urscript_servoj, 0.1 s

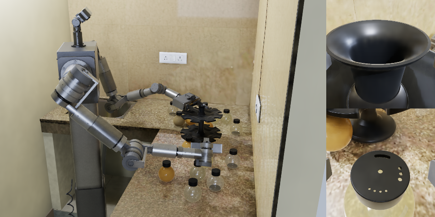R joints 138 -84 -81 -36 58 84 -92, 625 -160 100, 22 84 -50, 97 -26 0, 76. L joints -107 -92 124 -97 -33 34 23, 649 54 250, 63 -75 -18, -76 -64 0, 80. Camera 178 -1766 933, 13 93 -34, 99 -14 0
servoj([2.4096, -1.4617, -1.4112, -0.6366, 1.0052, 1.4579, -1.6131]) # right
rq_move(12) # right
servoj([-1.8657, -1.6077, 2.1676, -1.6852, -0.5673, 0.6000, 0.3951]) # left
rq_move(0) # left

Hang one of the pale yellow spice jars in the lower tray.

servoj([2.4122, -1.4615, -1.4115, -0.6335, 1.0047, 1.4579, -1.6121]) # right
rq_move(39) # right
